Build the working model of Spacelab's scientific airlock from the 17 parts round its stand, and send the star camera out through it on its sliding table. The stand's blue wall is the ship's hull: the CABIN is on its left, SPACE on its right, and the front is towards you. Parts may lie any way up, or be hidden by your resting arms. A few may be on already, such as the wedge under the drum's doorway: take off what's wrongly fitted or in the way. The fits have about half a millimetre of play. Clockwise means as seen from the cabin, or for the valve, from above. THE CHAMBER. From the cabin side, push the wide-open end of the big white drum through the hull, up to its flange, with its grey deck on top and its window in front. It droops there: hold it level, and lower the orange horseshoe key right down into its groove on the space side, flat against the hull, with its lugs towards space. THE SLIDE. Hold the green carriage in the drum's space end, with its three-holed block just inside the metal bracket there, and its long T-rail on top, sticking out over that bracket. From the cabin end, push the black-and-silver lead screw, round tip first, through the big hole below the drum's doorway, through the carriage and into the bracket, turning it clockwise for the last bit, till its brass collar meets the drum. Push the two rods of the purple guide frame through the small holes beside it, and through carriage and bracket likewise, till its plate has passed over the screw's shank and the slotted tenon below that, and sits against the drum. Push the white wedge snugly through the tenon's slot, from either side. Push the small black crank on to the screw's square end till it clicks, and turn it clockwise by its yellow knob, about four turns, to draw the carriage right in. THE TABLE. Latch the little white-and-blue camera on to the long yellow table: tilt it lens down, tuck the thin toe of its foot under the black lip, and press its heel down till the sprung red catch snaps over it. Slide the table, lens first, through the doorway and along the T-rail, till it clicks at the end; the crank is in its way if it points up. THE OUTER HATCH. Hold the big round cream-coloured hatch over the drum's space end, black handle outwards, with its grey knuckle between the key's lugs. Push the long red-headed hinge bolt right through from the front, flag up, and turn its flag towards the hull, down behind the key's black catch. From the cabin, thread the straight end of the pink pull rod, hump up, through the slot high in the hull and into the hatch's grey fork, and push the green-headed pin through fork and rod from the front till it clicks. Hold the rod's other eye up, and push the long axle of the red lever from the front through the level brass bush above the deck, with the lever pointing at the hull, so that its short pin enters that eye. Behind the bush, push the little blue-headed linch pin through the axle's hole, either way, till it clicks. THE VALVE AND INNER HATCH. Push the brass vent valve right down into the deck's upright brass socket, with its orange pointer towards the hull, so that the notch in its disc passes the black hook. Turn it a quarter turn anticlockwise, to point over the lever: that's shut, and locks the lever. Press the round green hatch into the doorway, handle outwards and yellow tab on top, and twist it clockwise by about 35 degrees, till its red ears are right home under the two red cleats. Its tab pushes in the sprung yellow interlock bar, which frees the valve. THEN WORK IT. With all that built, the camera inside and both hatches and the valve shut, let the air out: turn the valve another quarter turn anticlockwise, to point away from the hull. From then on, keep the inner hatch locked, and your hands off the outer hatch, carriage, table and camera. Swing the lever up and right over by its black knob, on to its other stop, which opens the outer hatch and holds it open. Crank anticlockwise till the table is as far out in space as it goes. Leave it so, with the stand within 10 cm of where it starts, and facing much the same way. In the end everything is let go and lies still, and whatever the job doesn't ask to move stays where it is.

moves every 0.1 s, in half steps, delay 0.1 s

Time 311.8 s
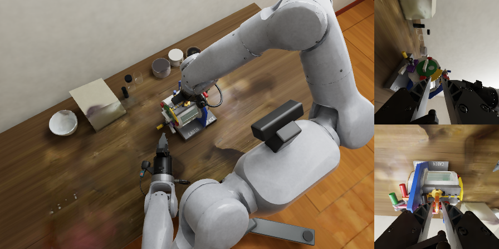C565 R500727377484596522419500441013e560605356 L483737348501510599492401510021e483692216

R500500500500500500495
R500500500500500500495
R500500500500500500495
R500500500500500500495
R500500500500500500495
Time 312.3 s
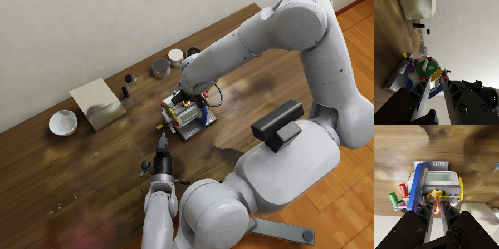C565 R500727377484596522419500441008e560605356 L483737348501510600492401510021e483692216

R500500500500500500507
hold
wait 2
R500500500500472500500
R498500499500442500500
R499500497497436501500
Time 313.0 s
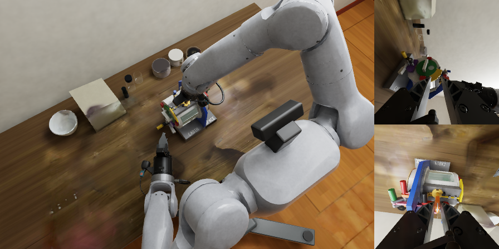C565 R500727378480596519434501425008e561605357 L483737348501510600493401510021e483692216

R502500497497438501500
R502500497499438502500
R502500497497436501500
R502500497497438501500e511504512
R501500498497438501500e503504509
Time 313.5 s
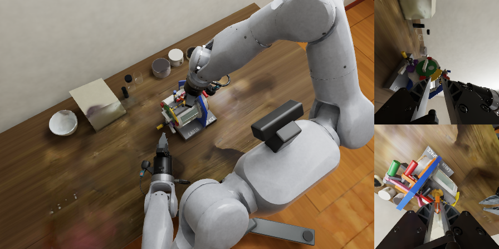C565 R500727377473596503490501401008e565605362 L483737348501510600493401510021e483692216

R501500498498436499500
R501500498498436499500
R501500498499438502500
R501500498497438501500
R501500498497452501500
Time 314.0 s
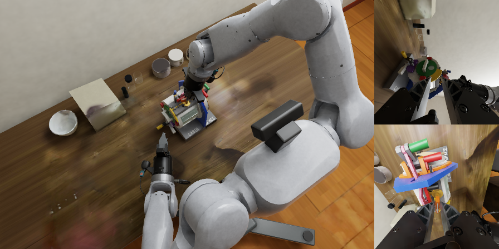C565 R501727377476596487549500413008e565607364 L483737348501510600493401510021e483692216

R498502499497468501500
R499502497500484500500e488502492
Re490498490
hold
hold
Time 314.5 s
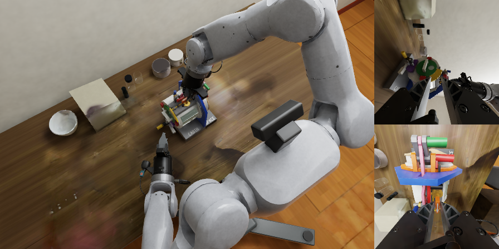C565 R500727377478596484561500420008e563608364 L483737348501510600493401510021e483692216

hold
hold
R501500498500500500514
R500500500500500500511
R499500502500500500506
hold
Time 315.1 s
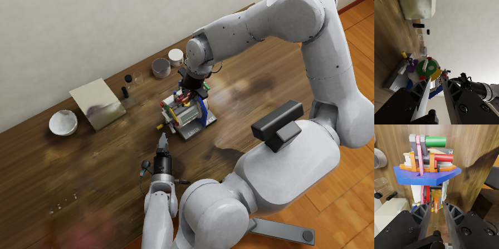C565 R501727376478596484561500421019e563608364 L483737348501510600493401510021e483692216

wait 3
R502494501
R503490502
R505478506
R507470507
R520464509501504503500
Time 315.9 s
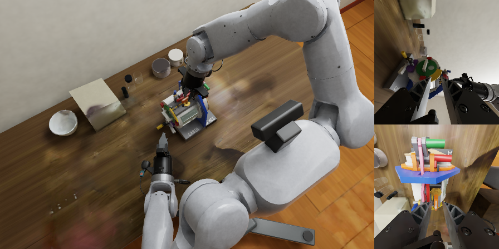C565 R501724377479596483561500421019e567606363 L483737348501510600493401510021e483692216

R535462509500508507500
R565468515499514516500 L520492514502502504500
R590474521496520524500 L538484526502504508500
R619488531491528528500 L571470551501502516500
R631496539487532533500e629488513 L596458573500498524500
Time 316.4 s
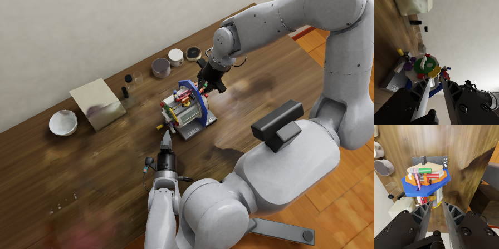C565 R519718381462591485550506414019e586600364 L490735353501511599502401511021e486698220

R637506538483534535500e626504514 L596456597499488526500
R637512538483536532500 L580464613498480528500
R639512530483536532500 L561472595500482517500
R638510525483536532500 L547480569502488508500
R623506522486532527500 L523494533499494504500
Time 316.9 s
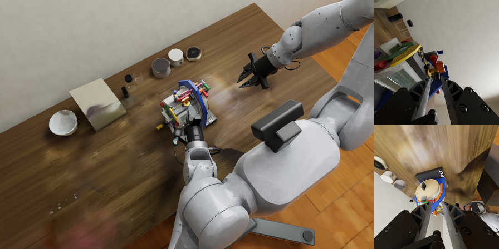C565 R555720389434574488522504403019e614602366 L507729375485513598522404516021e497715233

R612502521490526522500 L511496512
R580500518494518515500
R550500515496512509500
R522500508498504503500
R507500505e516506494
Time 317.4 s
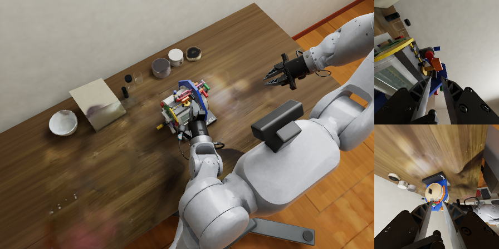C565 R573721393425565493508500400019e628607365 L508728377484513598522404516021e499718237

Re513504495
hold
hold
hold
L501502503
L499502504
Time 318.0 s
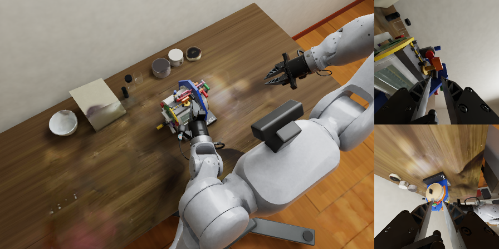C565 R573721393424565494508500400019e629607364 L508728377484513598522404516021e499718237

L499502512
L499502516
L499504519
L499504519
L500502514
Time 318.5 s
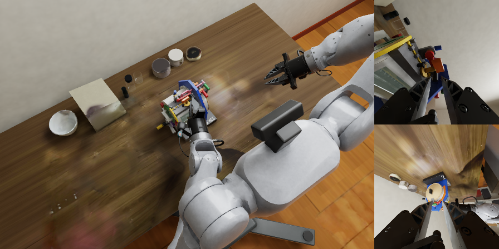C565 R573721393424565494508500400019e630607364 L508729381484513598522404516021e500720240

L499502509499500502500
L501502503499502502495
L502500501500502500495
L500500500500500500492
L500500500500500500492
